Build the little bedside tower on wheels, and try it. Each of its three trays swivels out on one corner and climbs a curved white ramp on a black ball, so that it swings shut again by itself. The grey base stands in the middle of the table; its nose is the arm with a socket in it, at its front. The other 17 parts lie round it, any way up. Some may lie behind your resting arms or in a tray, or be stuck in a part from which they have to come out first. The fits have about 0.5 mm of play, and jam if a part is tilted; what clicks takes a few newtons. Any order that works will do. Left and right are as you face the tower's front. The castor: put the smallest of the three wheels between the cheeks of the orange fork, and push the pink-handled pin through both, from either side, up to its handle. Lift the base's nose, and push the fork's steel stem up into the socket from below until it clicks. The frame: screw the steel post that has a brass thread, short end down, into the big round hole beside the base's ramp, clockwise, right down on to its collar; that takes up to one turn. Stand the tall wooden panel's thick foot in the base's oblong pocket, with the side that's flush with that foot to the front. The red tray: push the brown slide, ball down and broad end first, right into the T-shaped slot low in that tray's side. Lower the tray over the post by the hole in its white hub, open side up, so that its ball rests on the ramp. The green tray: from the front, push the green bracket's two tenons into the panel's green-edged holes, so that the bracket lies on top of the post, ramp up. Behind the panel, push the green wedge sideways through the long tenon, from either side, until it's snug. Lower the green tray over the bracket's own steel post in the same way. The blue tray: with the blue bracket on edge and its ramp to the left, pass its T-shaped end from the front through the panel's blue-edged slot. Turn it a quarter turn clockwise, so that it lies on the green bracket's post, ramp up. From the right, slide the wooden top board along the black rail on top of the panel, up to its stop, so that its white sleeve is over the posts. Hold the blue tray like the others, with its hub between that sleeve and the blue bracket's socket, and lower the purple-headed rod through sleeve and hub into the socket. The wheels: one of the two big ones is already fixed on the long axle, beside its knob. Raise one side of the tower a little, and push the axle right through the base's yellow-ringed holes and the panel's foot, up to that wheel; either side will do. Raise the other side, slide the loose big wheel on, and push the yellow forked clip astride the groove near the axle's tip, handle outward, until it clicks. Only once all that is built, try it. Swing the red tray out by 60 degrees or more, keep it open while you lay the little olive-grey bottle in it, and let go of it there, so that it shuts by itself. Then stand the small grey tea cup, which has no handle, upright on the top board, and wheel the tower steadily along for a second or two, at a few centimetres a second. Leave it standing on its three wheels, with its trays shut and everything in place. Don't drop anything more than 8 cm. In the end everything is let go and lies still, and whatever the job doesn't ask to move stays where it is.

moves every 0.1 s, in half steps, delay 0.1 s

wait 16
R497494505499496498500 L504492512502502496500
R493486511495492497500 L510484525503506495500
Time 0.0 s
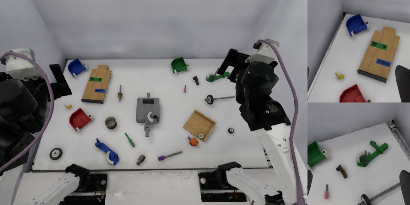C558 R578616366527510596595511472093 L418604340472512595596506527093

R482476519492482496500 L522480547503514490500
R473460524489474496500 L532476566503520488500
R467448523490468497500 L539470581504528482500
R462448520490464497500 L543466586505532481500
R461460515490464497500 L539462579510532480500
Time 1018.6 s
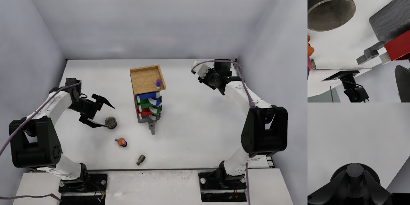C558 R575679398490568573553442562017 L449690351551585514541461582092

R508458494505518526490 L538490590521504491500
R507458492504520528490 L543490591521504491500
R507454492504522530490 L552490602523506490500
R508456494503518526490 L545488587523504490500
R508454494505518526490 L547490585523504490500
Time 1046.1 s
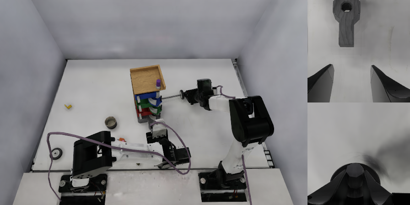C558 R548706394490571570518570431017 L503697327484552584598498520040

L480478513505500503500
L495484504
L506492498
L509496495
L511498494
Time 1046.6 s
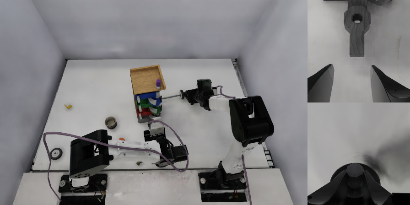C558 R548706394490571570518570431017 L501696328482551584598500521040

L512498493
L512498496
L510496497
L510496497
L510496497
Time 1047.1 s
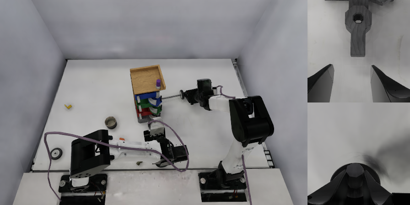C558 R548706394490571570518570431017 L501696328482551584598500521040

L510496497
L510496497
L510496497
L510496497
L510496497
L509496498
L504498499
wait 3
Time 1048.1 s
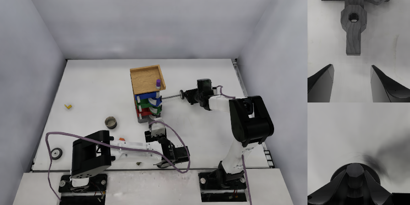C558 R548706394490571570518570431017 L502696328482550585598499521040

L503516513503500500500
L504530525
L504530525
L498532530503500500500
L490528536
L489524531
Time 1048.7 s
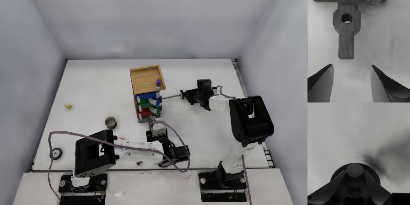C558 R548706394490571570518570431017 L503699330483549586598499520040

L489524531
L490522529
L489522524
L490522520498502501500
L494522515496502498500
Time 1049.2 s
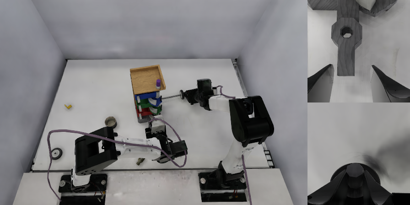C558 R548706394490571570518570431017 L502701335482548586598499521040

L493520511
L493516508
L491504507497500500500
L486494508498498501500
L485494507
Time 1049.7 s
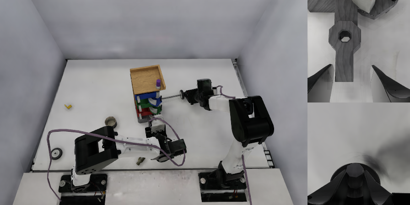C558 R548706394490571570518570431017 L502703336483548586598499520040

L487494506
L488494507
L489494506
L491494507
L491494507
L491494507
L491494507
L491494507
L491494505
L494494502
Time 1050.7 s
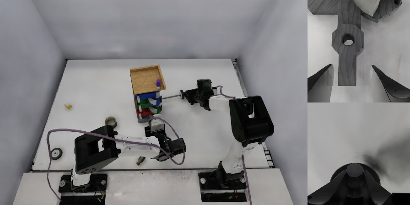C558 R548706394490571570518570431017 L501703337482548586598499521040

L496496498
L496496498
L496496498
L496496498
L496498498
L496498498
L498498497
L498500497
hold
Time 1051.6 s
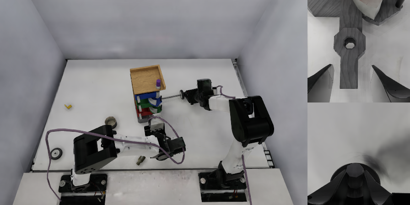C558 R548706394490571570518570431017 L501702337482548586598500521040

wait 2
L496498495498502497500
L498494494495504494500
L501494494497504492500
L510496497495502491500
L510506500496500495484
L507512502498500501484
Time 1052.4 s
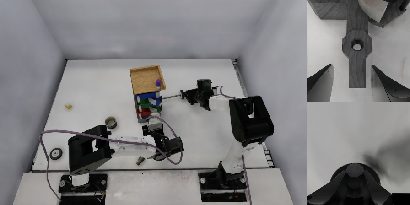C558 R548706394490571570518570431017 L499700337483548586598499520038

L507512502498500501465
L506512501498500501475
L502512499498500504485
L502512499498500504485
L502512499498500504485
L502512499
L502512499
L502512499
L502512499
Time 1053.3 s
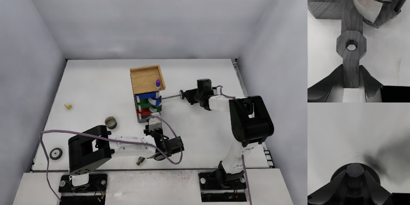C558 R548706394490571570518570431017 L500700337484548586598497520016

L502512499
L500512500
L500512500
L499512498
L499512498
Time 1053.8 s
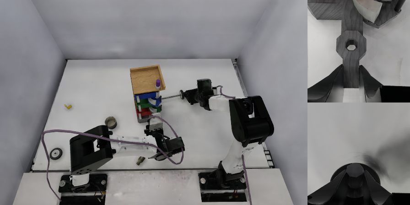C558 R548706394490571570518570431017 L500700337483547586598499520016

L500512500
L499512498
L500512500
L499512498
R503500500501500504490 L499514498500500500490
R507502499502498509490 L499516496504500502490
R507502499502498509490 L498518494507500502490
R504502499503498508490 L499520493511498501490
R501490502508498507490 L498522491511498501490
R500480503511498507490 L498524491511498501490
R500478503509500505490 L497522492507500499490
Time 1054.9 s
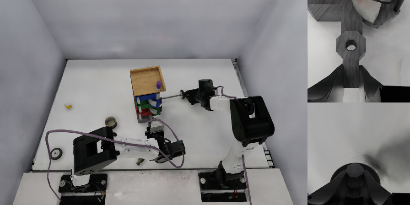C558 R549706394487570570517571432017 L500700336482542589598500520016

R503480500509500505490 L497520492507500499490
R506482501509502505490 L495522491507500499490
R506482501509502505490 L495522491507500499490
R506482501509502505490 L495520494
R506482501508502504490 L495518494
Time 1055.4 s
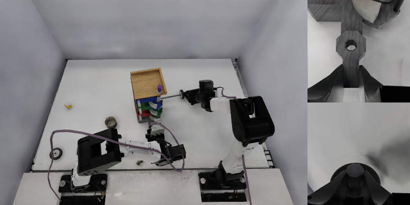C558 R548705394485568572516573434017 L500701336481537591598500520016

R507482499508502504490 L493516495
R507480499508502504490 L493518495
R507480499509502505490 L493518495
R507480499509502505490 L495518494
R506478501509502505490 L495518494
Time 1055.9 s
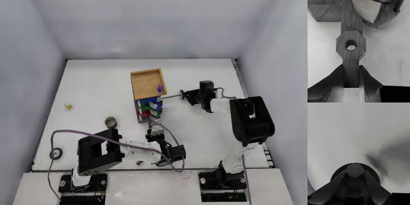C558 R548706394484567573515574435017 L500701336481536591598500520016

R506478501509502505490 L495518494
R504476502509500505490 L495518494
R504476502509500505490 L495518494
R504476502508500504490 L496516495
R500484500507502502490 L495516497
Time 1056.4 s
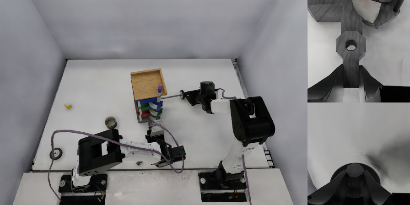C558 R549706394484566573514575436017 L500702335482535592598500519016

R499490498504502499490 L496514498
R499494498 L496514498
R499498498502502499490 L496514498493498498490
L496514498493498498490
L496514498493498498490
L496514498493498498490
L496514498493498498490
L496514498493498498490
L496514498493498498490
L496514498493498498490
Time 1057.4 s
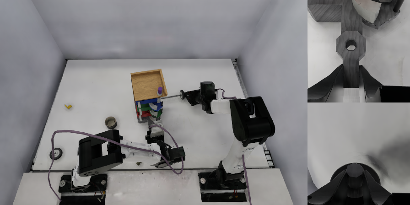C558 R548706394483566573513575436017 L500702335482534592598500519016

R503496500 L496514498493498498490
R503496500 L496514498493498498490
R503496500 L496514498493498498490
R503496500 L496514498493498498490
R502496503 L496514498493498498490
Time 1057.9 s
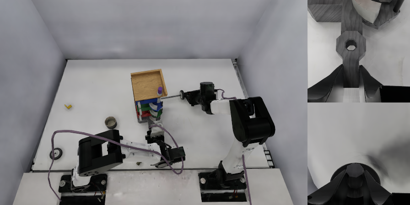C558 R548706394484566574513576436017 L500702335482534592598500519016

R502498503 L496514498493498498490
L496514498493498498490
R500498497503502500490 L496514498493498498490
R500496490506504501490 L496514498493498498490
R497492487504506499490 L496514498493498498490
R496488488505506496490 L496514498493498498490
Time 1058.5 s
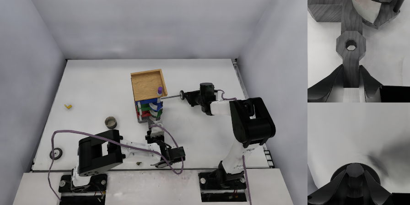C558 R548705393485564575512576437017 L500702335482534592598500519016

R492486499503500495490 L496514498493498498490
R489488506501494494490 L496514498493498498490
R487496513499490498490 L496514498493498498490
R486500518498486501490 L496514498493498498490
R485506517498486507490 L496514498493498498490
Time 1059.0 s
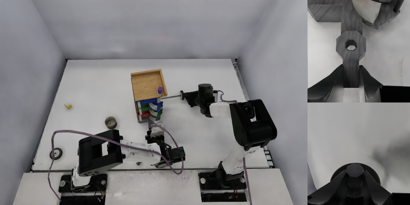C558 R548704392488563577514578438017 L500702335482534592598500519016

R484514515496488511490 L496514498493498498490
R481520505496492514490 L496514498493498498490
R484518500496496514490 L496514498493498498490
R487512493496502511490 L496514498493498498490
R487508487496504508490 L496514498493498498490
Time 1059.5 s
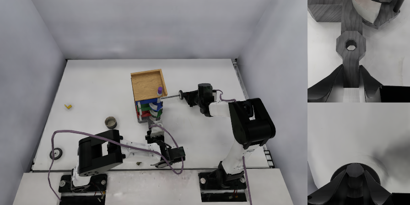C558 R547704393486563577514578439017 L500702335482534592598500519016

R486500488497504502490 L496514498493498498490
R487490493499502496490 L496514498493498498490
R487486500501496494490 L496514498493498498490
R491488507499492493490 L496514498493498498490
R489494511499488498490 L496514498493498498490
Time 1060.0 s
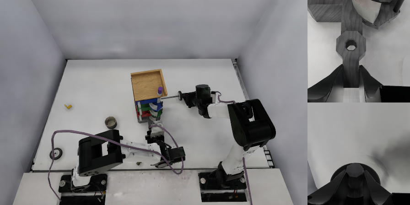C558 R545704391488563577512578438017 L500702335482534592598500519016

R485496517497486500490 L496514498493498498490
R485496517498486501490 L496514498493498498490
R484502512497488505490 L496514498493498498490
R482510506497490510490 L496514498493498498490
R482508504496492508490 L496514498493498498490
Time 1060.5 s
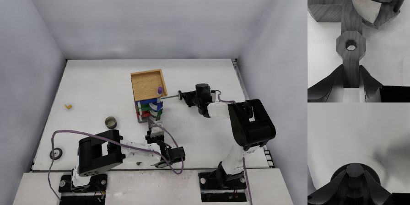C558 R545704392488563577514578438017 L500702335482534592598500519016

R483506501498494507490 L496514498493498498490
R484506502498494507490 L496514498493498498490
R487506503498496507490 L496514498493498498490
R486506501498494507490 L496514498493498498490
R486506501498494507490 L496514498493498498490
R486506501498494507490 L496514498493498498490
R486506501498494507490 L496514498493498498490
R486506501498494507490 L496514498493498498490
R487506503498494507490 L496514498493498498490
R487506503498496507490 L496514498493498498490
R487504503497496505490 L496514498493498498490
R491502502 L496514498493498498490
R491500502 L496514498493498498490
R491500502 L496514498493498498490
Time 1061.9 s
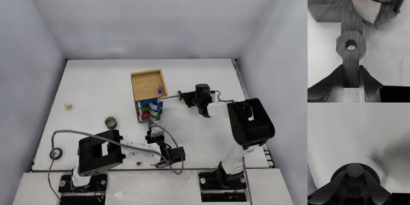C558 R544705392487563576513577438017 L500702335482534592598500519016

R491500502 L496514498493498498490
R491500502 L496514498493498498490
R492500503 L496514498493498498490
R492500503 L496514498493498498490
R492500503 L496514498493498498490
R494498502 L496514498493498498490
R494498502 L496514498493498498490
R496498501 L496514498493498498490
R496498501 L496514498493498498490
R494498502 L496514498493498498490
R494498502 L496514498493498498490
R496498501 L496514498493498498490
R496498501 L496514498493498498490
R496498501 L496514498493498498490
R494498499 L496514498493498498490
R492500496500500503490 L496514498493498498490
R488496494500502500490 L496514498493498498490
R485492491500504497490 L496514498493498498490
R483490495502500496490 L496514498493498498490
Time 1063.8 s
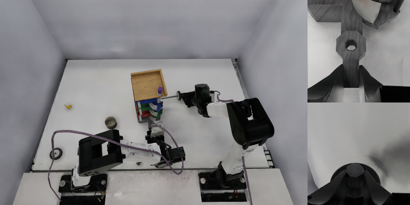C558 R543705392486564576513577438017 L500702335482534592598500519016

R487488500502498493490 L496514498493498498490
R492490506502494496490 L496514498493498498490
R490492510500492497490 L496514498493498498490
R486498508500492503490 L496514498493498498490
R484506505499494506490 L496514498493498498490
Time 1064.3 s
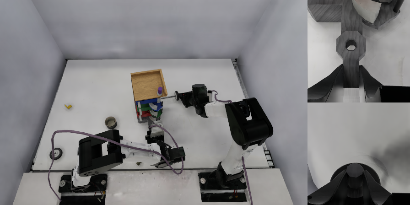C558 R540704392485564576514577438017 L500702335482534592598500519016

R484506500499498508490 L496514498493498498490
R485504494501504507490 L496514498493498498490
R487500490500506503490 L496514498493498498490
R487496487503510500490 L496514498493498498490
R490492487502510496490 L496514498493498498490
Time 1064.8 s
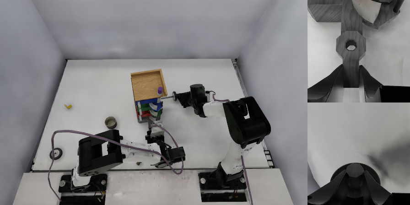C558 R537705391483564575513577437017 L500702335482534592598500519016

R496488488502510493490 L496514498493498498490
R499486496504504492490 L496514498493498498490
R503484500504502489490 L496514498493498498490
R502488503504498492490 L496514498493498498490
R498488507503494495490 L496514498493498498490
